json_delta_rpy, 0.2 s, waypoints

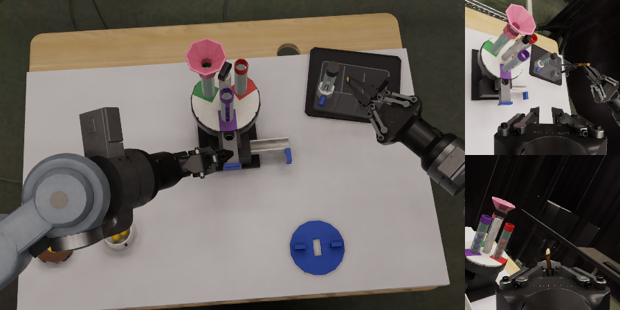R 595 -181 234, 77 61 -18, 62 -66 43, 6. L 466 38 282, 36 -61 -71, -12 -78 61, 20. Camera 175 44 1147, 32 -2 -95, -7 -100 0

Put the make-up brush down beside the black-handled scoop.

{"right": {"position": {"x": 18.5, "y": -13.0, "z": 6.8}, "rotation": {"roll": 4.9, "pitch": 6.5, "yaw": -3.7}, "grip": 0.00}, "left": {"position": {"x": 0.0, "y": 0.0, "z": 0.2}, "grip": 0.20}}
